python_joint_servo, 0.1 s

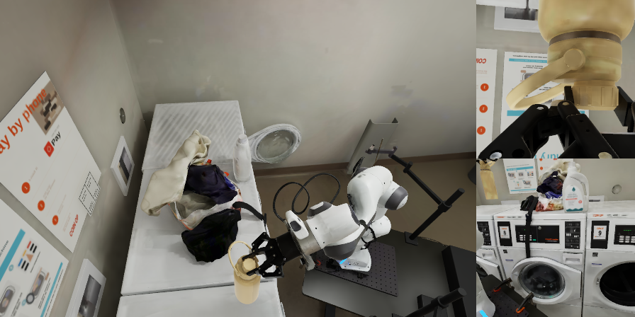R joints -70 7 126 -90 -38 142 36, 462 530 387, 74 51 -44, -56 83 0, 42. Camera 394 829 1170, 22 -66 -72, -95 -32 0
arm.servo_j([-1.217, 0.122, 2.201, -1.564, -0.667, 2.485, 0.635])
arm.gripper.move(0.042)

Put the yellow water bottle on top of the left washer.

arm.servo_j([-1.212, 0.035, 2.159, -1.579, -0.587, 2.579, 0.622])
arm.gripper.move(0.003)
